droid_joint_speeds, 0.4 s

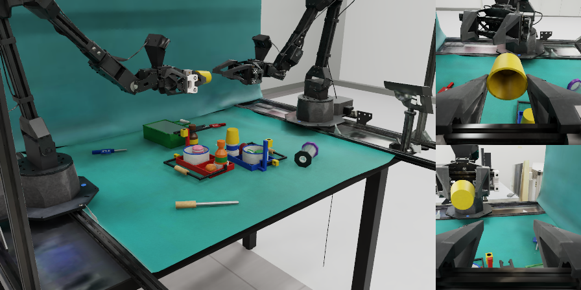R joints -13 -11 68 -2 -65 1, 79 -106 237, 19 97 12, 98 -19 1, 53. L joints 3 -8 53 0 -42 -1, 24 32 242, 5 -100 -5, -100 -5 2, 38. Camera -876 703 463, 72 -60 -35, -64 -77 0

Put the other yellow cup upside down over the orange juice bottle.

[0.41, -0.04, -0.59, 0.03, 1.28, 0.02, 0.17, -0.07, 0.42, 0.18, -0.02, -1.07, 0.04, 0.58]
